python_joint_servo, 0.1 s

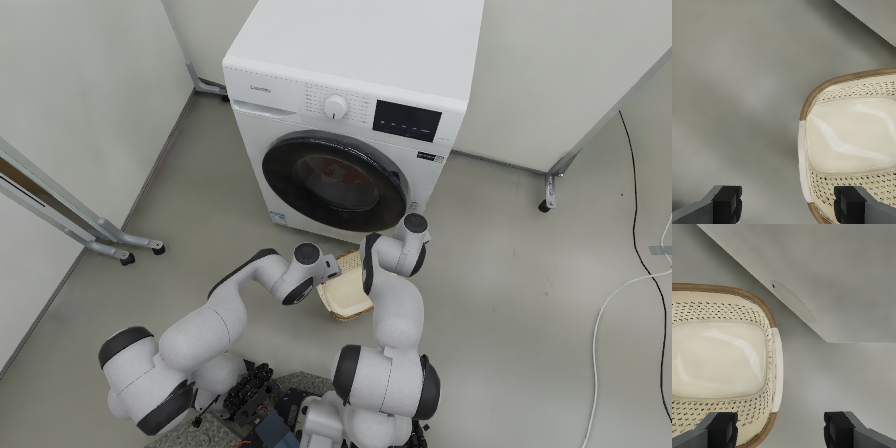R joints 5 -1 -5 -131 3 133 1, 525 -247 280, 6 5 -100, 67 -74 1, 49. L joints -5 -21 -31 -148 -13 129 -19, 336 7 283, 0 1 -100, 61 -79 0, 53. Camera 12 -168 1444, 44 12 -89, 27 -96 0
right.servo_j([0.090, -0.014, -0.096, -2.282, 0.057, 2.326, 0.013])
right.gripper.move(0.049)
left.servo_j([-0.090, -0.366, -0.540, -2.579, -0.229, 2.247, -0.330])
left.gripper.move(0.053)

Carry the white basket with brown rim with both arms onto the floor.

right.servo_j([0.099, 0.003, -0.105, -2.272, 0.083, 2.334, -0.014])
left.servo_j([-0.081, -0.317, -0.571, -2.547, -0.226, 2.263, -0.408])
